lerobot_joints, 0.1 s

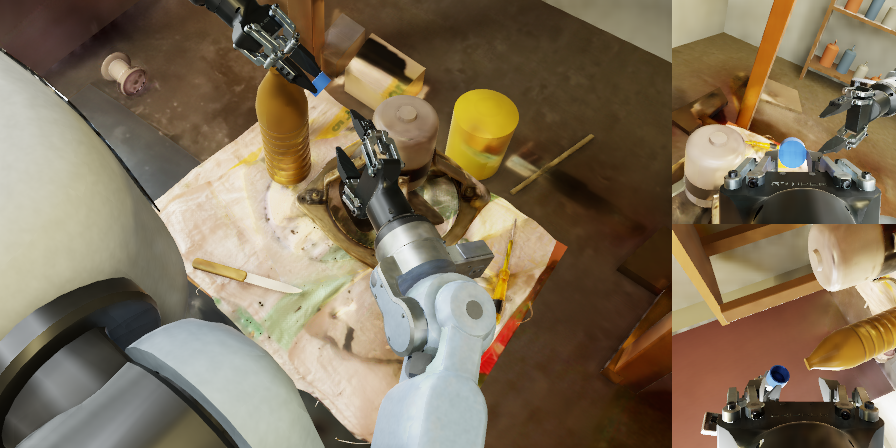R joints -69 60 13 111 138 -29 21, 420 15 329, 51 85 -13, -36 7 -93, 59. L joints -57 -46 132 -95 -102 -18 44, 453 98 343, 10 -87 -48, -91 -27 31, 30. Camera 10 -300 959, 40 33 -86, 63 -77 0
{"right_j1.pos": -69.1, "right_j2.pos": 60.4, "right_j3.pos": 12.7, "right_j4.pos": 111.5, "right_j5.pos": 138.1, "right_j6.pos": -29.0, "right_j7.pos": 21.1, "right_grip.pos": 57, "left_j1.pos": -57.4, "left_j2.pos": -46.0, "left_j3.pos": 132.0, "left_j4.pos": -94.9, "left_j5.pos": -102.5, "left_j6.pos": -18.1, "left_j7.pos": 44.3, "left_grip.pos": 29}

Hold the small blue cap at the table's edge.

{"right_j1.pos": -71.4, "right_j2.pos": 58.6, "right_j3.pos": 13.4, "right_j4.pos": 113.9, "right_j5.pos": 149.8, "right_j6.pos": -23.1, "right_j7.pos": 24.5, "right_grip.pos": 56, "left_j1.pos": -49.6, "left_j2.pos": -44.9, "left_j3.pos": 126.2, "left_j4.pos": -93.2, "left_j5.pos": -101.6, "left_j6.pos": -23.1, "left_j7.pos": 44.6, "left_grip.pos": 22}
